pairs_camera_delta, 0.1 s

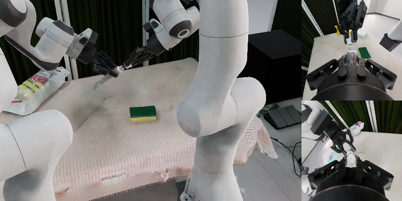R -82 -149 1330, -80 51 32, 38 2 92, 27. L -147 -120 1347, 80 49 33, -3 59 -81, 36. Camera 836, 1 -82 -57

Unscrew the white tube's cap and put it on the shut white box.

R: position x=+33 y=+13 z=-6 rotation rx=+0.6 ry=+3.3 rz=-4.5 grip=-26 | L: position x=-32 y=+16 z=-21 rotation rx=+4.1 ry=+1.5 rz=+6.5 grip=-35
